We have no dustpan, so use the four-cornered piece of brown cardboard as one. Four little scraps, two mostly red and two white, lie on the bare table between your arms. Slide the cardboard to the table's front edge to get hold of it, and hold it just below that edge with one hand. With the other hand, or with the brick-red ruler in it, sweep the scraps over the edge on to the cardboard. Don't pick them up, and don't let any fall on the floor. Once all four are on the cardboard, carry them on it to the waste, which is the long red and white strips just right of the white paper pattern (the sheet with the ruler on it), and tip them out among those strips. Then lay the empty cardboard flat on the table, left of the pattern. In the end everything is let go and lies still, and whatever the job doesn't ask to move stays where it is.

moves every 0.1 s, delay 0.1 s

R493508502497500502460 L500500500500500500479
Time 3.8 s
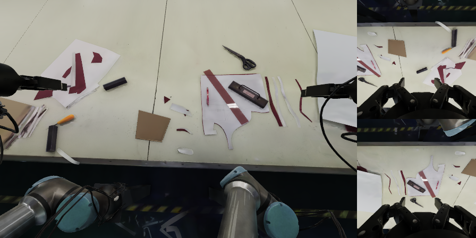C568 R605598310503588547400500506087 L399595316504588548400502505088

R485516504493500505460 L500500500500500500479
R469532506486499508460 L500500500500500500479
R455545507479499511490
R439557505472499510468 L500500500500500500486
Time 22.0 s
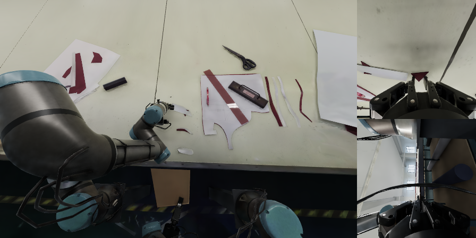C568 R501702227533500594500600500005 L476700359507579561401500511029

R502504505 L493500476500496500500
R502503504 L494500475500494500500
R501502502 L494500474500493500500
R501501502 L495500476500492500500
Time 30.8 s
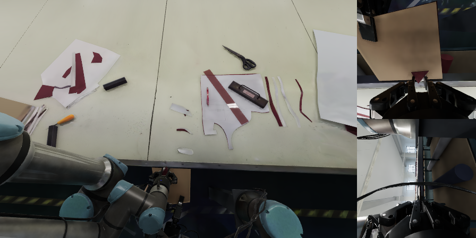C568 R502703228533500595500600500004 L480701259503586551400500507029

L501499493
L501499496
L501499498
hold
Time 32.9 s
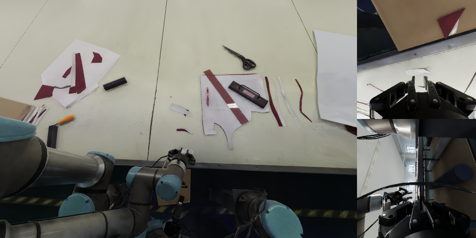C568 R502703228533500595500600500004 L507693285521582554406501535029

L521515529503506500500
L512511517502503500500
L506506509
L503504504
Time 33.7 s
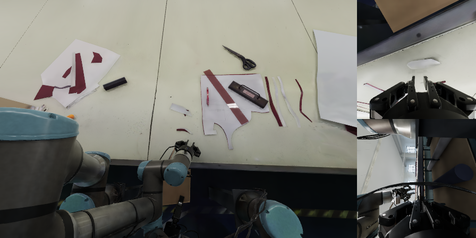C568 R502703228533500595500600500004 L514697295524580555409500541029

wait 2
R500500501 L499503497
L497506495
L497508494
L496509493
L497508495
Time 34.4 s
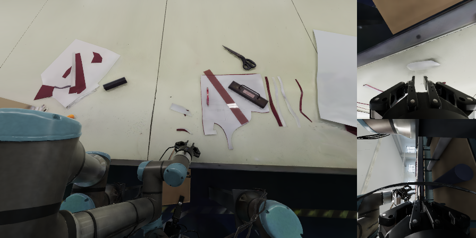C568 R502703228533500595501600500004 L514698294524580555409500540029

L498507497
L498505496
L498504495
L497502493
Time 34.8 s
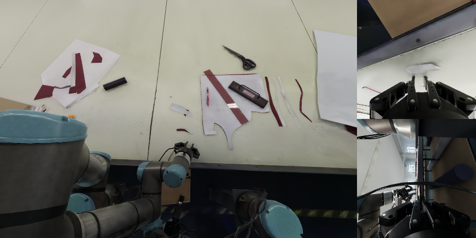C568 R502703228533500595501600500004 L513699293524580555409500540029

L496502491499501500500
L496501490
L497500490499503500500
L497500490499505500500
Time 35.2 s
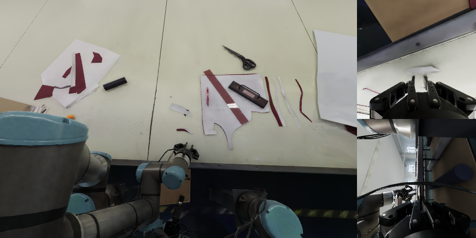C568 R502703228533500595501600500004 L513700292524580555409500541029

L498500490499507500500
L496500487499506500500
L494500484499505501500
L494500486
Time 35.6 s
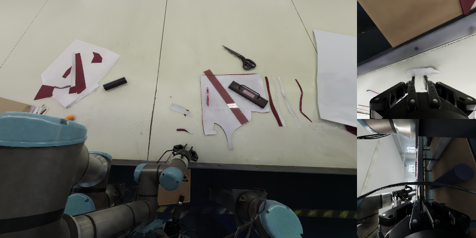C568 R502703228533500595501600500004 L512700289527580553411500545029

L495500490
L497500494
L498500496
L499500498
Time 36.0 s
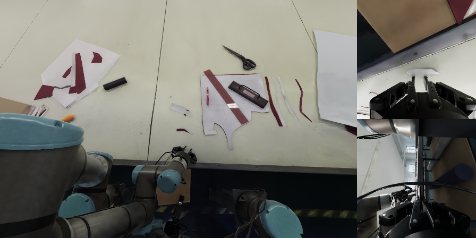C568 R502703228533500595501600500004 L511700287527581552411500547029

hold
hold
L497500493
L494500488
L492500483
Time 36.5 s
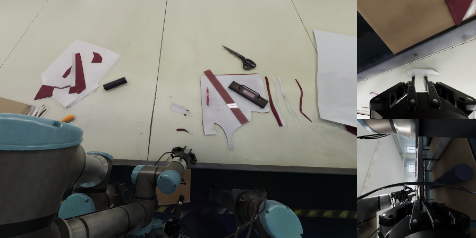C568 R502703228533500595500600500004 L510700286527581552412500547029

L490500480
L489500478
L488500478
L490500480500501500500
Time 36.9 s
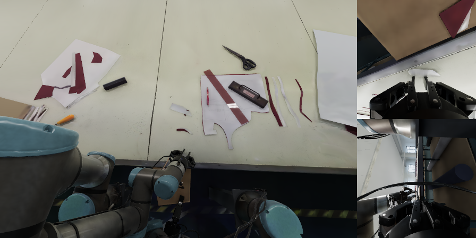C568 R502703228533500595500600500004 L508700281527581552412500547029

L491500482500503500500
L492500483
L492500483
L492500483
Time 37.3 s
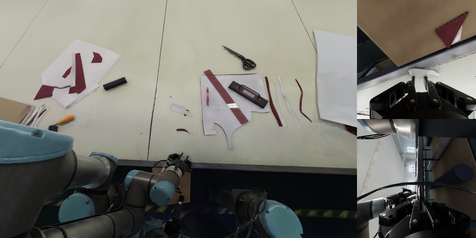C568 R502703228533500595500600500004 L506700277528581552412500548029

L492500484
L493500487500500501500
L494500490501500502500
L495501492502500503500
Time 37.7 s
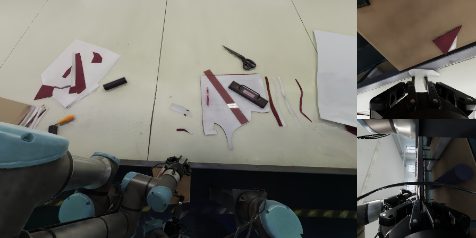C568 R502703228533500595500600500004 L504700273528581551413499549029

L496501493502500504500
L495500490502500503500
L494500487
L494500487500500500500
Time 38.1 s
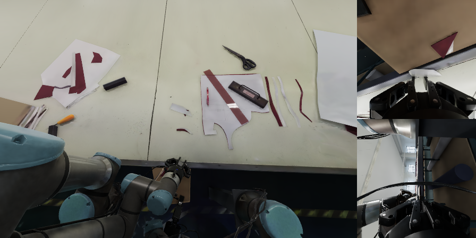C568 R502703228533500595501600500004 L503700271526581553413496549029

L494500489499500498500
L495501491498500497500
L496501493498500496500
L496500490498500496500
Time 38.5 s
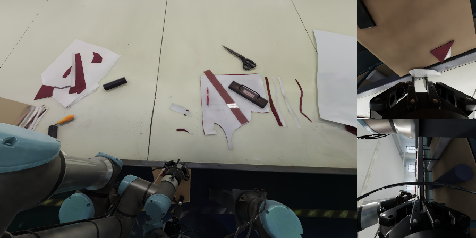C568 R502703228533500595501600500004 L501700268527581552413497549029

L494500488
L493500485
L492500483
L491500483
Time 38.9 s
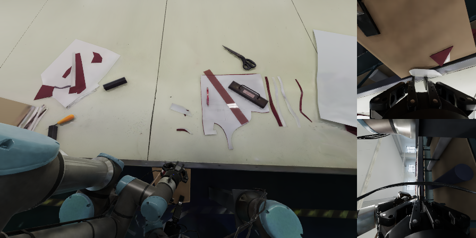C568 R502703228533500595500600500004 L500700266529581551413500549029

L491499482
L491501484499500501500
L492502485498500501500
L492503486496500503500
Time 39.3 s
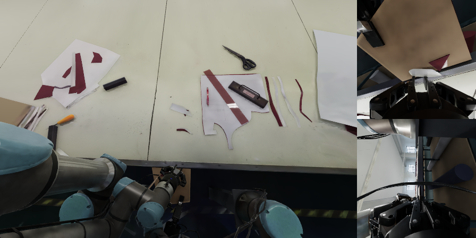C568 R502703228533500595500600500004 L497700261529581551413500549029

L493503486494500503500
L495503489495499503500
L497501492496499502500
L499500495
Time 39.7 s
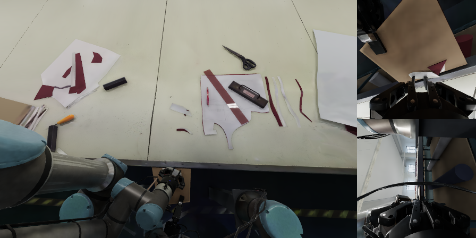C568 R502703228533500595500600500004 L495701258527584548413500549029

L500500498
hold
hold
hold
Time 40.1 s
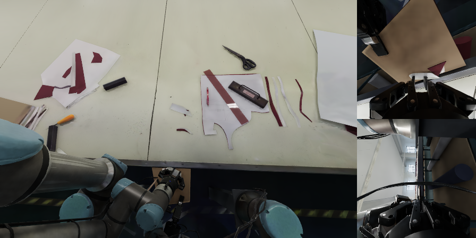C568 R502703228533500595500600500004 L495701257526585547413500549029

L502490504501500499531
L502481508501499499531
L505475527502498499531
L508471545503496499531
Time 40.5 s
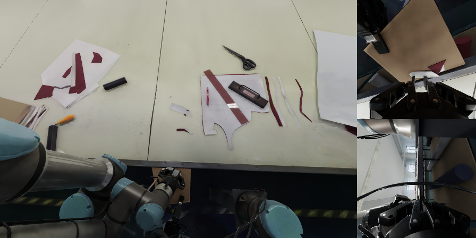C568 R502703228533500595500600500004 L495700258526584547412500548033

L513477569503494499524
L516483588504493499509
L519489602504492498500
L519494610505492498500
